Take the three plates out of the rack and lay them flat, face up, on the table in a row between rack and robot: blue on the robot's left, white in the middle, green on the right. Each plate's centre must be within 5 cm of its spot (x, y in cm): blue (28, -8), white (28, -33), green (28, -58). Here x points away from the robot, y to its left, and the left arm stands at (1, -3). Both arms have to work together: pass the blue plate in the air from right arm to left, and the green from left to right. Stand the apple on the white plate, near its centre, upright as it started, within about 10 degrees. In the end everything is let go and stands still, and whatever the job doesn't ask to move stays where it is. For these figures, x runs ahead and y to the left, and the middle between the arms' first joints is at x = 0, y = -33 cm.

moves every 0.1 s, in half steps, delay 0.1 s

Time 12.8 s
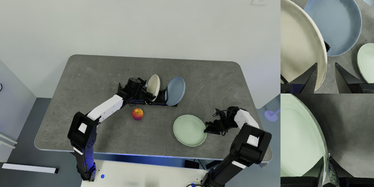C557 R601734338452588503587548492005 L526702380573557537560472425026

L515510511
R500500500500500500514 L508504505500498500475
R500500500500500500513 L504502502500498500475
R500500500500500500510 L500502502500498502488
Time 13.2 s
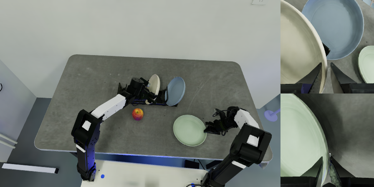C557 R601734338452588503587548492016 L528703381573557538560472425005

hold
hold
hold
hold
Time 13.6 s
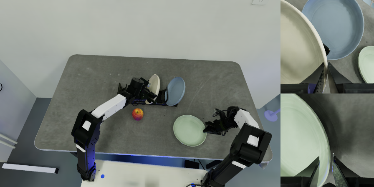C557 R601734338452588503587548492017 L528703381573557538560472425005

hold
hold
R506490500
R510480499
R514460499 L502480500
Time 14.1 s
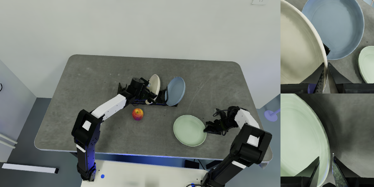C557 R602732339452587503587548492017 L528703381573557538561472426005

R516444497502498498500 L506460500
R482438503508492493500 L514416499
R446442508509486491500 L518382497
R415444514513484489500 L499384482507508508497
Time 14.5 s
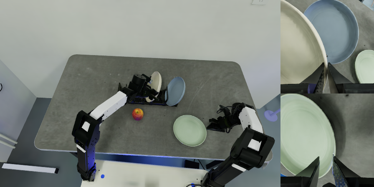C557 R598722340454589505589546499017 L531689382572557539562474426005

R407446517515486487500 L475408464509518517497
R403456521517486485540 L440464444514526529497
R401468523519486485540 L417502434518532535497
R398484525521484483540 L403530431521536537497
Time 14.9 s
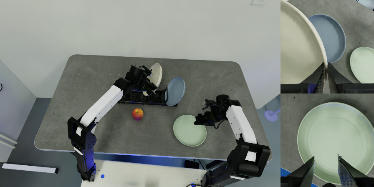C557 R578713343460591509591538516051 L521678374567565537555490417005

R396496527523484482536 L403540431522538535497
R396504529523484482524 L403542431522538533497
R396504533525486482509 L405538428524538532497
R394504533525486482500 L405538428524538532497
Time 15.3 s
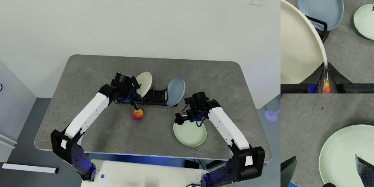C557 R557713346468593516590525534086 L500687362557575533536513408005

R392502536527486484500 L405540430524538532497
R392500538527484484500 L403542433522536533497
R392500538527484484500 L405540432522536533497
R396500535525486486500 L405540432522538535497
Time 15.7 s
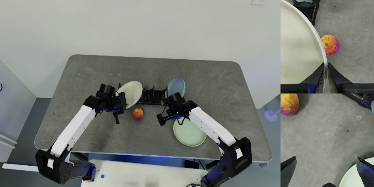C557 R532714351475593526585508551086 L478696348544583534508534406005

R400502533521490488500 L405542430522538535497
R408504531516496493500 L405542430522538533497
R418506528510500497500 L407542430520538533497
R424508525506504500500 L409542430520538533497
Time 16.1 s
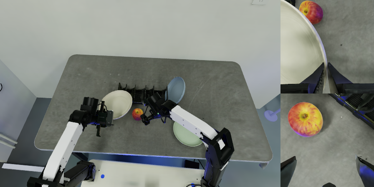C557 R516716355477592531582501557086 L460703338533586538484545412005

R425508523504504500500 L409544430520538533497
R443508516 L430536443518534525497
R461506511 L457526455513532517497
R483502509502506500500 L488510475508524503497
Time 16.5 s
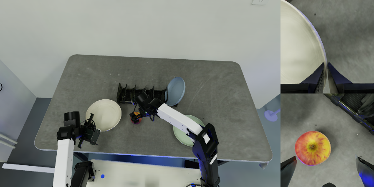C557 R504718357477592531582501557086 L442709327521588543460548422005

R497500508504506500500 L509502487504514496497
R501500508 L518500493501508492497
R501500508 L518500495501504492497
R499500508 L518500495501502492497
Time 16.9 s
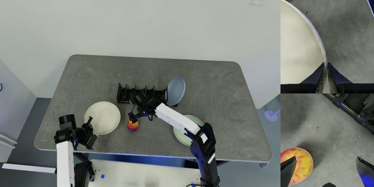C557 R503718358477592532583501556086 L441710326522588543455548425005

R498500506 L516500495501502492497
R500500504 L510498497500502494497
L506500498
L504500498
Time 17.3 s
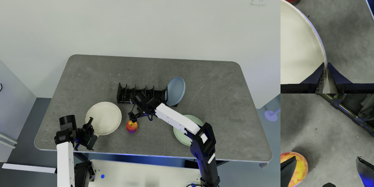C557 R503718359478592533584500555086 L443710326525587543455549425005

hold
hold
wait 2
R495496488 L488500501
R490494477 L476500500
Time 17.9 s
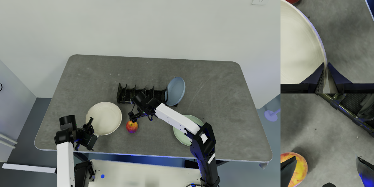C557 R503718358478592533584500555086 L442710326525587543456549425005

R478490449 L468498500
R471486432 L468498502
R466492422 L482498501
R471500424 L494498500
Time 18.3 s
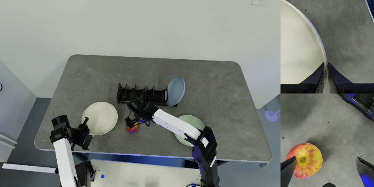C557 R497717344478592533583500556086 L437710326525587543456549425005

R480504447 L500496502
R488502467
R497498488
R500496498
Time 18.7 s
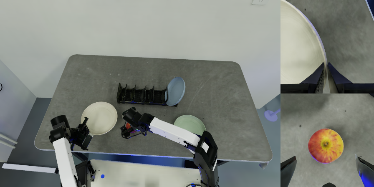C557 R495718338478592533583500555086 L437710326525587543456550425005

R500494502
R500496500
R500496500
R500496502
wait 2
R495518508502498500500
R489540517
R488554523
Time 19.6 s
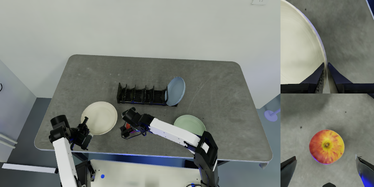C557 R493720339477591534583500555086 L437710326525587543456550425005

R490558523
R489548519
R489542515
R493530509
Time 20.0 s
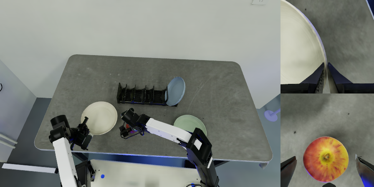C557 R492729343478591535584499555086 L437710326525587543456550425005

R494524504
R496516502500498498465
R500512500498498498465
R502508500498498498479
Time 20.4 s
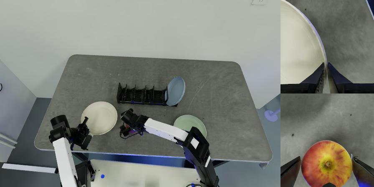C557 R491731344478591535584499555069 L437710326525587543456550425005

R500508500498498498483
R500508498498498498484
R500508498498498498484
R502492498
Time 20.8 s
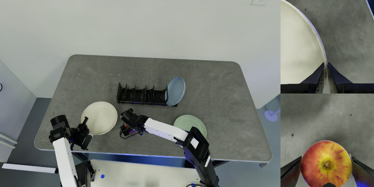C557 R491731344478591535583499555068 L437710326525587543456550425005

R504476498
R520452499
R532430500
R568436499
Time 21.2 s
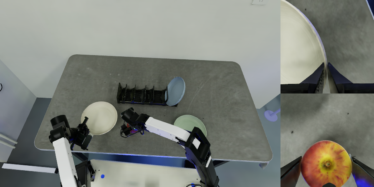C557 R494724344479592534583499555068 L437710326525587543456550425005

R598458497
R616476496
R614478498
R614476498
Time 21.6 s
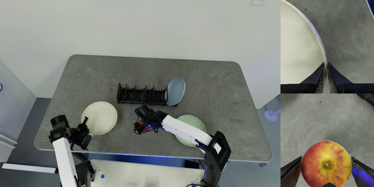C557 R516718343480592533584499555068 L437710326525587543456550425005

R614476498
R612478496
R610480494
R584484494
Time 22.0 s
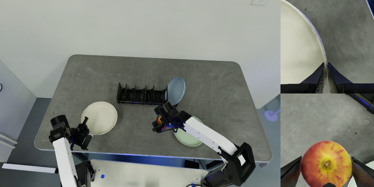C557 R539714343479592534584499554068 L437710326525587543456550425005

R556488494
R524494494
R508496495
R498496494
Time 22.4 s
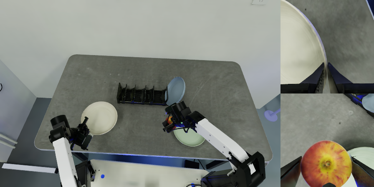C557 R546713343479592534583499555068 L437710326525587543456550425005

R498496496
R498496496
R498496498
hold
